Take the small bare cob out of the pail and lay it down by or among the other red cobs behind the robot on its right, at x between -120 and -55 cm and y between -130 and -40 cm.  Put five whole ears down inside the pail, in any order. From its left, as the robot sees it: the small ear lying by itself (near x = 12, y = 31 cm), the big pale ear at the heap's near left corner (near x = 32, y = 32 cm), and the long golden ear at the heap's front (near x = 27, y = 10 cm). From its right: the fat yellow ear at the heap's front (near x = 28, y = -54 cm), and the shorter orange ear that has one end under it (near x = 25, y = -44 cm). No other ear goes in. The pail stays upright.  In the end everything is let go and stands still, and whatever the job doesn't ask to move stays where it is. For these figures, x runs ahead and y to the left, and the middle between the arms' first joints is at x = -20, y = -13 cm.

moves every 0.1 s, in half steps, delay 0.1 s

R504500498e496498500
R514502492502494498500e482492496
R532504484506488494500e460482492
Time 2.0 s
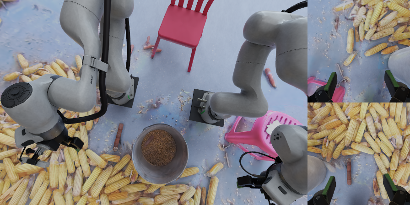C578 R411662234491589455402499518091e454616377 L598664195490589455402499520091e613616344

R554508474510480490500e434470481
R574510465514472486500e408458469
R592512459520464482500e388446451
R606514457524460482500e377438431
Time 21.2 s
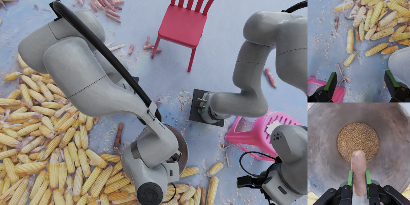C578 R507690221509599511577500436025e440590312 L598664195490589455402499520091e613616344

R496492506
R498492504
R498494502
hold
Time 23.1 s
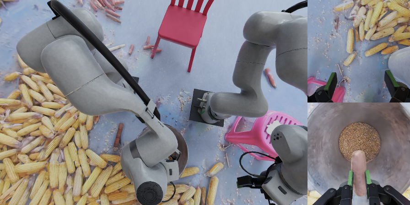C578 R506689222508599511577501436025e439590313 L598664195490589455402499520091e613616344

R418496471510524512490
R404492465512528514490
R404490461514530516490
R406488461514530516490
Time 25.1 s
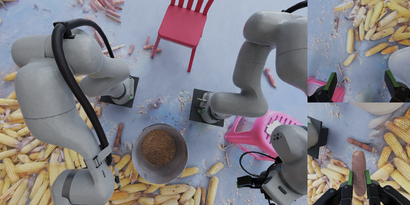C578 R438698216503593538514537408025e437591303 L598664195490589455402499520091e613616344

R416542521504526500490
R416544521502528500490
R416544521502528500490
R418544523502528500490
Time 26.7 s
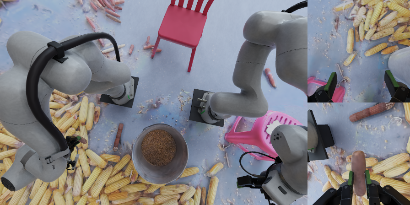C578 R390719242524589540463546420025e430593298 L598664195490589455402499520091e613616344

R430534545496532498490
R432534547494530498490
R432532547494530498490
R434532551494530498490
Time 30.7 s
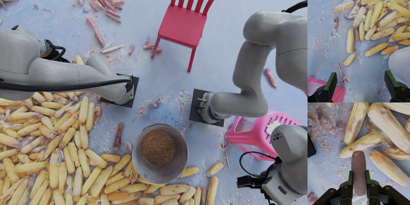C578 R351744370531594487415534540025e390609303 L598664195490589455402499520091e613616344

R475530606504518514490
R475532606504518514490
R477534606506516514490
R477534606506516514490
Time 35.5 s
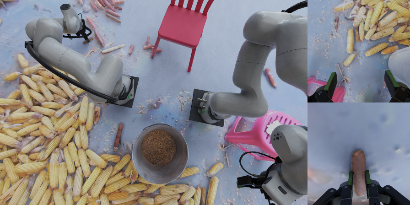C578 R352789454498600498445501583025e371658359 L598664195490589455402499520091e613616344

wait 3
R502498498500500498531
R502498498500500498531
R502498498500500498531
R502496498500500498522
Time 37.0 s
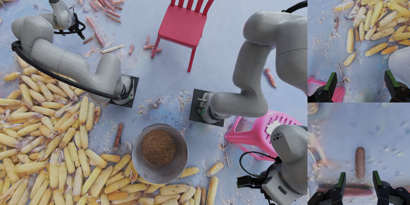C578 R348769448500600500440500580056e370644348 L598664195490589455402499520091e613616344

R513462392490486492500
R513464394490484490500
R507460392492482490500
R503456392492482492500
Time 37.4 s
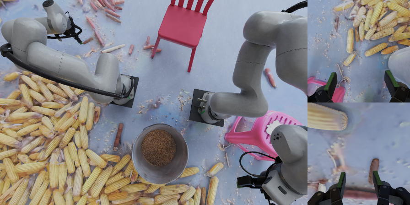C578 R347765433503600496435505576056e370636338 L598664195490589455402499520091e613616344

R501456392492482492500
R501454392494482494500
R503454394494482494500
R503454396494482494500
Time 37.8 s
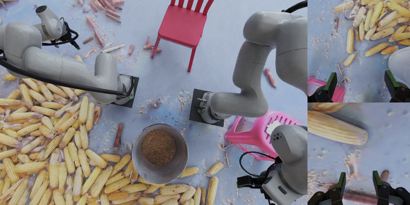C578 R345762418508600494428510569056e371630329 L598664195490589455402499520091e613616344

R501454398494484494500
R501454398494484492500
R499454400496486492500
R499454400496486492500
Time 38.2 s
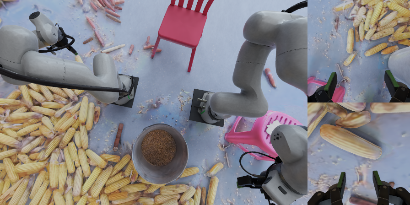C578 R343759404512599493422514561056e374624320 L598664195490589455402499520091e613616344

R499454398496486492500
R499456400494488494500
R501456400494488494500
R503456400494488494500
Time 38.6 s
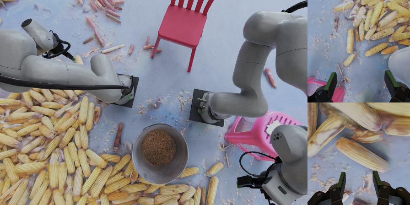C578 R341756389516598493417517553056e378619311 L598664195490589455402499520091e613616344

R503456400496488492500
R503456398496486492500
R503458398496486492500
R505460398494486494500
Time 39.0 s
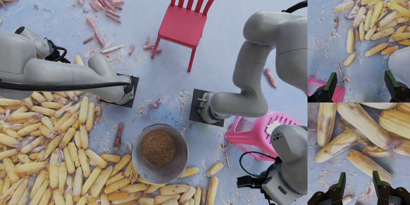C578 R340753375520598493413521544056e383615304 L598664195490589455402499520091e613616344

R507460400494486494500
R509460402496486494500
R509462402496486494500
R509462402496486494500
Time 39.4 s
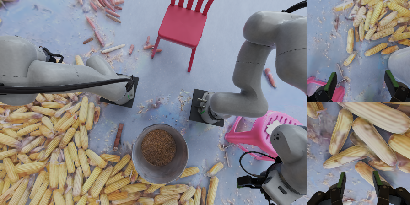C578 R339750360523597494409524534056e389611299 L598664195490589455402499520091e613616344

R509464400496486494500
R509466402496484494500
R511466404498484494500
R513468404498484494500
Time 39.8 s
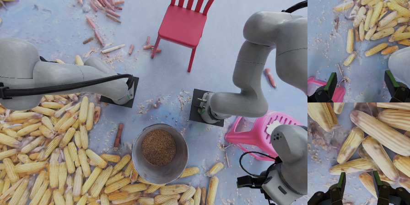C578 R339748345526596496407527524056e396607294 L598664195490589455402499520091e613616344

R513468406498484494500
R515470406498482496500
R515472406498482496500
R515472408500482496500
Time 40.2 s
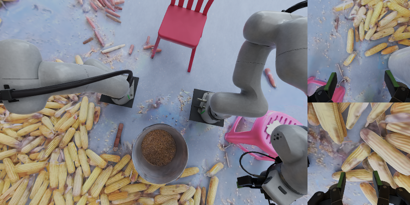C578 R340747330529596499405529512056e402605291 L598664195490589455402499520091e613616344

R515474408500482496500
R515476408500482496500
R517476408500482496500
R519478408500482496500
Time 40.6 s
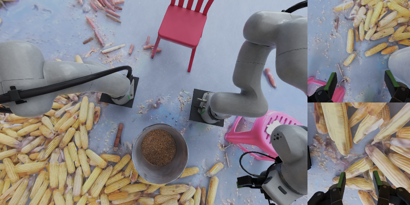C578 R342746315530595503405530500056e407603289 L598664195490589455402499520091e613616344

R519478406500482496500
R521480408500482498500
R523480408500482498500
R525480410500482498500
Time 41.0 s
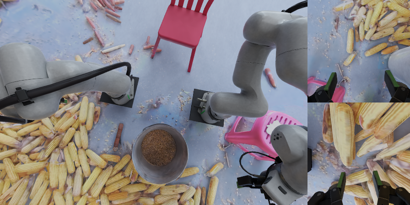C578 R344746302531595506406531490056e411602287 L598664195490589455402499520091e613616344

R525480412498482500500
R527480412498482500500
R527482414496482500500
R527482414496482502500
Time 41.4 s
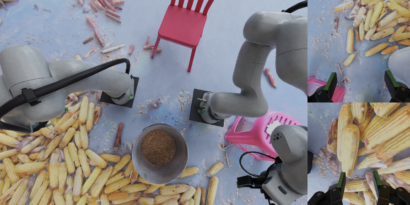C578 R348746286531595508408532476056e415601286 L598664195490589455402499520091e613616344

R529482416496482502500
R529484414496484504500
R529484414494484506500
R529484414494484506500
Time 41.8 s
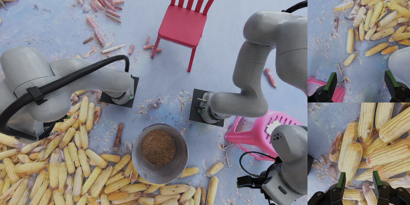C578 R353746272530595509412531464056e418600285 L598664195490589455402499520091e613616344

R533486414492486506500
R535486416490486506500
R539488416490488506500
R541488414488488506500
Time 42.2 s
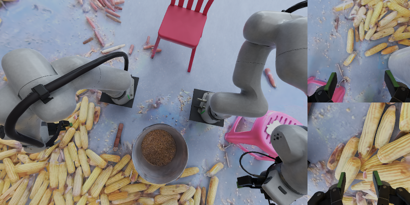C578 R358746260527596510416529454056e421600284 L598664195490589455402499520091e613616344

R545490412486490504500
R547490414484490504500
R549492414484490504500
R549492418482488506500
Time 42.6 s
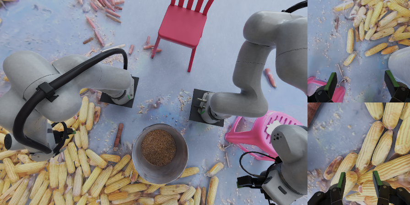C578 R365746247525597507420525445056e424599283 L598664195490589455402499520091e613616344

R551492418482486506500
R553492420482486504500
R553490420482486504500
R551492420480486504500
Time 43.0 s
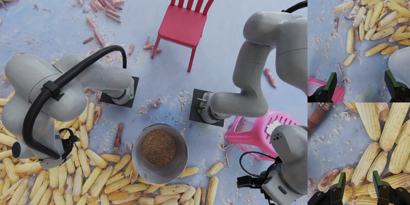C578 R374747233522598502425518436056e427599282 L598664195490589455402499520091e613616344

R551494420480486504500
R551496422480486504500
R551508426482484504500
R551520428482482506500
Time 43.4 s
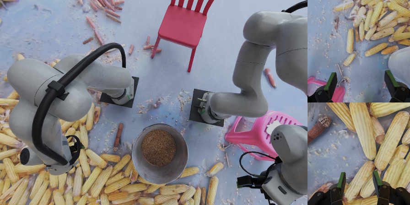C578 R383747221520598495430510429056e430600280 L598664195490589455402499520091e613616344

R547530430482482506500
R538544442484484506500
R528550454488486506500
R516550464490488506500
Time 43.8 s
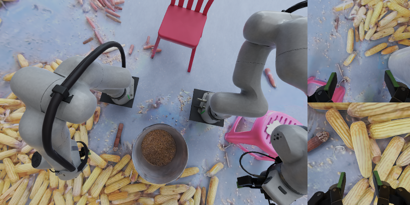C578 R392751211519597487437502422056e432601277 L598664195490589455402499520091e613616344

R506544468492490506500
R498536470492494504500
R494528472492496502500
R490520474494496500500
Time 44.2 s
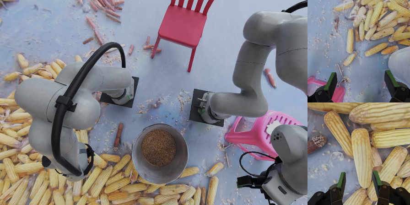C578 R396757208517597485442498419056e433604271 L598664195490589455402499520091e613616344

R488518478494498500500
R490516478
R492518480494498502500
R492520480
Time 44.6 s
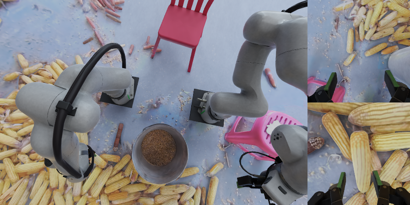C578 R397760206517597483444496418056e433606269 L598664195490589455402499520091e613616344

R492518480
R488512482
R486508484
R486504486
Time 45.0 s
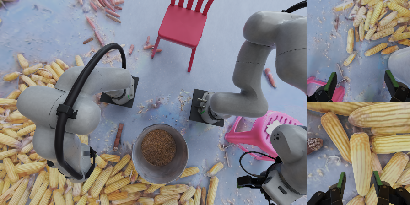C578 R398762206517597483445495417056e433607267 L598664195490589455402499520091e613616344

R486502486
R486502486
R488502488
R492504494
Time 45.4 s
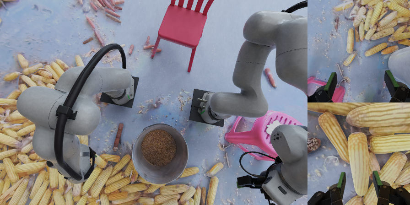C578 R397762205517597482444494417056e432608267 L598664195490589455402499520091e613616344

R498504496
R502502500
hold
hold
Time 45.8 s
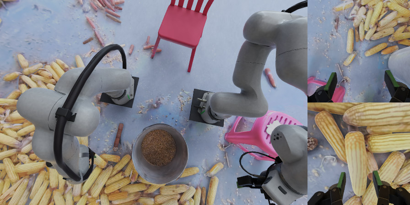C578 R396762204516597481444494417056e432608266 L598664195490589455402499520091e613616344

hold
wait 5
R500526500494498500511
R500550498490498502511
R494568498488498504509
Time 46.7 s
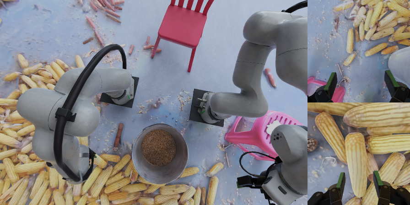C578 R396763204517597481444493417058e432609266 L598664195490589455402499520091e613616344

R488562500494498506500
R486560498498500506500
R486552494
R488546492
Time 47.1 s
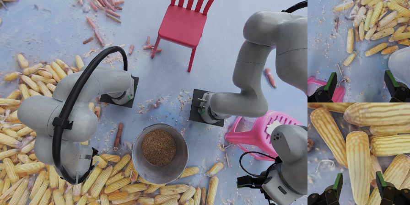C578 R397771204517595476444489418067e429613261 L598664195490589455402499520091e613616344

R488542494
R488536496
R488532496
R490530498
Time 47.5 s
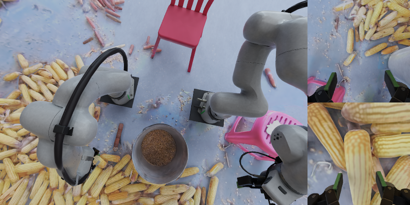C578 R397776204517595475444488418067e427617258 L598664195490589455402499520091e613616344

R490528498e478522486
R490526498500500504500e478520488
R490524498
R488518500
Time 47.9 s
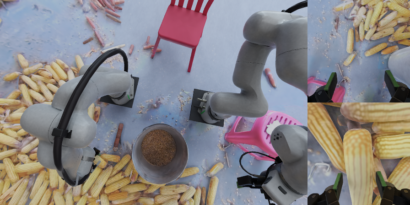C578 R397778204517595475445488418067e426619257 L598664195490589455402499520091e613616344

R490514500
R492510500
R492508500
R492508500
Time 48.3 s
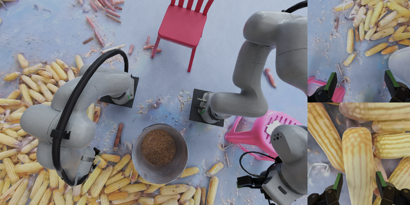C578 R397780203517595475445488418067e425620256 L598664195490589455402499520091e613616344

R494508500
R496506502
R498504502
hold
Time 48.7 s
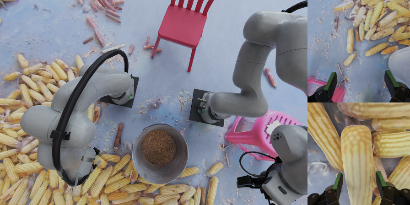C578 R396781203515596475445488418067e424621256 L598664195490589455402499520091e613616344

hold
hold
hold
R500498500500500500460
R500498500500500500460
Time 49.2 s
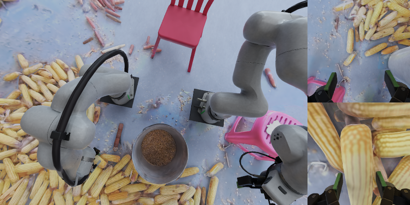C578 R396781204515596475445487418066e424621255 L598664195490589455402499520091e613616344

R500496500500500500460
R500496500500500500460
R500496500500500500460
R500496500500500500460
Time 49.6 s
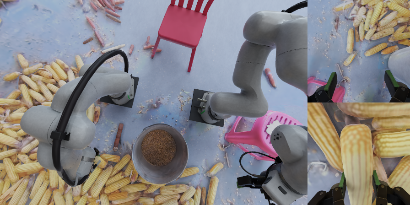C578 R396781203515596475445487418051e424621255 L598664195490589455402499520091e613616344

R506468500500500500460
R512438502
R514418502502500498490
R518402504506500498490
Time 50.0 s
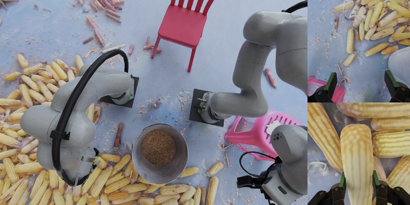C578 R395779203515596475445487418051e425620256 L598664195490589455402499520091e613616344

R520396510510500496490
R528398516512500494490
R530414520510502492490
R528432524508502492490
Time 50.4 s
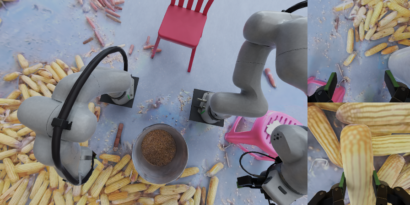C578 R395768201514597478446489417051e428613262 L598664195490589455402499520091e613616344

R526454524508502492490
R520470524506502494490
R518480520506502494490
R518484518504500496490
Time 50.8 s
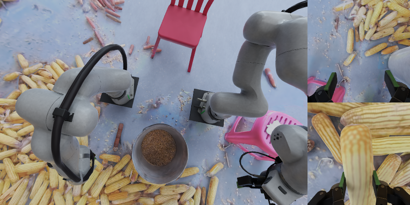C578 R396763202515597479445491417051e430609266 L598664195490589455402499520091e613616344

R516484516504500496490
R516482514504500496490
R514482510
R510484506
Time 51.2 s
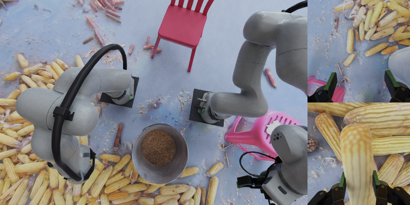C578 R397762203516597481445493417051e431608267 L598664195490589455402499520091e613616344

R506490504
R502496502
hold
R496504500
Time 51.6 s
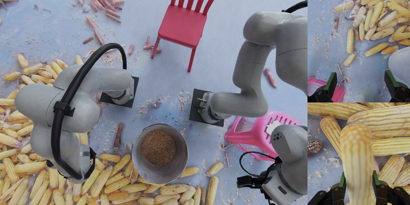C578 R399760204517597481445494417051e432606269 L598664195490589455402499520091e613616344

R496504498
R498504498
R498504498
R498504498
R498504498
R498504498
R498504498
R514480496502496500490
R532456496502492502490
R560416492504488502490
R584380495504486502490
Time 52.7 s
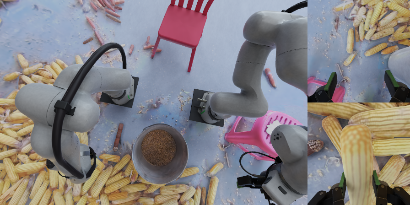C578 R400758204517597483447495415051e433605271 L598664195490589455402499520091e613616344

R600354499502484500490
R580382507500490498490
R580380513500490498490
R578380517502488500490
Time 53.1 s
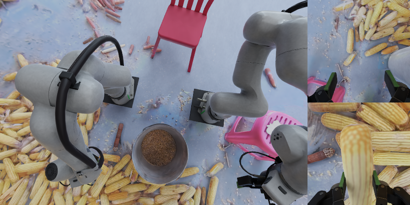C578 R411742201516598488455496411051e437597283 L598664195490589455402499520091e613616344

R584368513504484500490
R596356507502484500490
R600348503500482500490
R602348505500482500490
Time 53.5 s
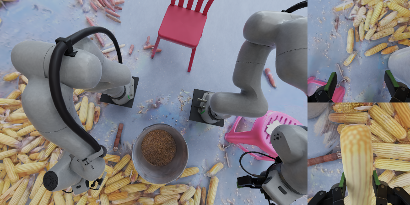C578 R423726202515599493463499407051e437592298 L598664195490589455402499520091e613616344

R604350503502480502490
R606356505504476502490
R610362507506472504490
R618374513508468506490
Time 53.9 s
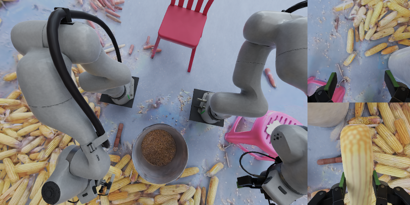C578 R438705203515599498474502404051e435590313 L598664195490589455402499520091e613616344

R624384519510464506490e494500530
R614408521510464506490e494500516
R604426521508466506490
R590440521508470506490
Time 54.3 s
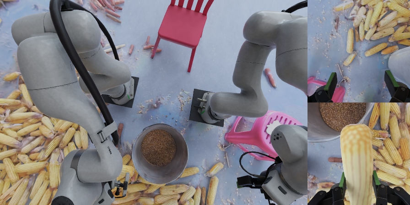C578 R456690208512599506491507401051e435590319 L598664195490589455402499520091e613616344

R586452523508470506490
R588458527508468506490
R592460529508466506490
R594468533510464506490
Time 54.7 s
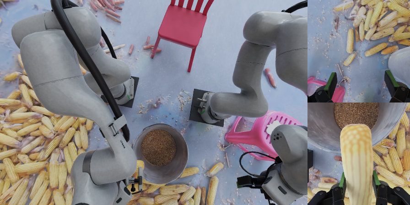C578 R468684213507599512505512401051e436590319 L598664195490589455402499520091e613616344

R594474533510460504490
R592480533510460504490
R592492531512458504490
R594500533512458504490
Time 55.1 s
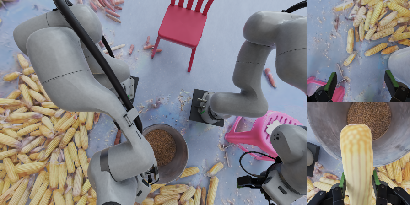C578 R480681221501598518521517404051e437590318 L598664195490589455402499520091e613616344

R594508531512458504490
R590526529512460504490
R586540527512462504490
R582550525512464502490
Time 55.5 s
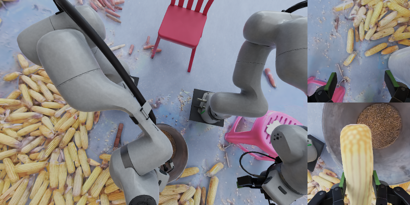C578 R490682227495597522535522409051e440589316 L598664195490589455402499520091e613616344

R570566519512468502490
R562576510510472500490
R556586502506478498490
R546596496504482496490
